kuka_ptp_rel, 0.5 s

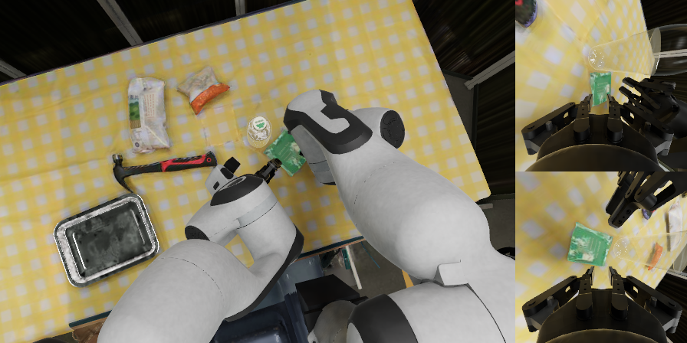R joints -8 17 5 -139 69 159 105, 509 -263 66, 28 34 -90, 55 70 44, 30. L joints -42 27 -4 -120 -151 169 27, 436 -172 71, 39 -55 -74, 40 -62 67, 30. Camera 324 -108 973, 13 -3 -99, -24 -97 0

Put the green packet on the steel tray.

R: PTP_REL {A1 -0.04, A2 0.46, A3 0.09, A4 0.27, A5 0.94, A6 0.05, A7 0.39}
L: PTP_REL {A1 0.06, A2 0.84, A3 -0.09, A4 0.32, A5 -0.32, A6 -1.13, A7 -0.96}
L: GRIP(29.8)
